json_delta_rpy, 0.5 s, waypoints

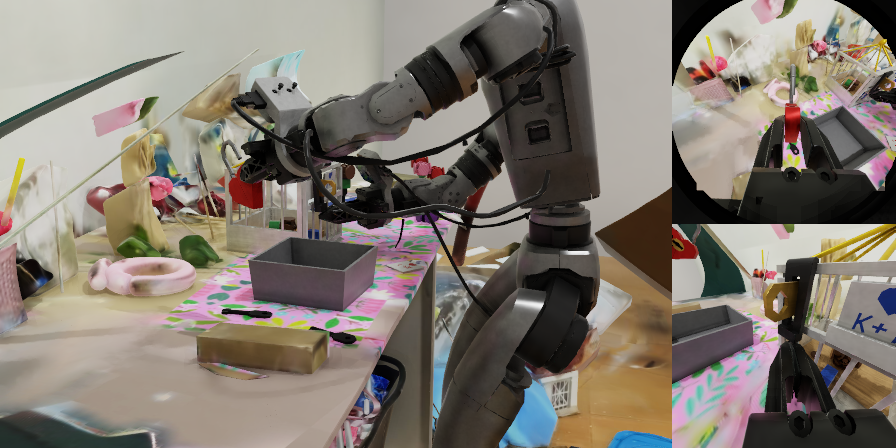R 283 7 65, 75 66 -8, 66 -75 0, 0. L 284 314 186, 77 -49 -42, -54 -84 0, 16. Camera -66 1226 368, 26 -94 -24, -96 -26 0

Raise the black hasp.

{"right": {"position": {"x": 2.4, "y": -0.7, "z": 8.2}, "rotation": {"roll": 0.7, "pitch": -0.6, "yaw": -0.5}}, "left": {"position": {"x": 0.1, "y": -0.2, "z": 0.2}, "grip": 0.00}}
